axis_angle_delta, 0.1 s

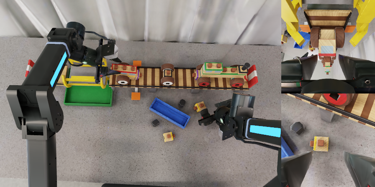R 360 -262 61, 48 18 -86, 35 -94 0, 57. L 500 91 151, -3 -77 -63, 100 -3 -1, 46. Camera 150 3 845, 33 1 -94, -1 -100 -1

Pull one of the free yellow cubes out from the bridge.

right position: -0.4 -0.2 -0.3; rotation: -0.30 0.77 -0.57 1.4; gripper: 5.8
left position: -0.1 -0.2 0.5; rotation: -0.99 -0.02 -0.13 1.2; gripper: 4.7
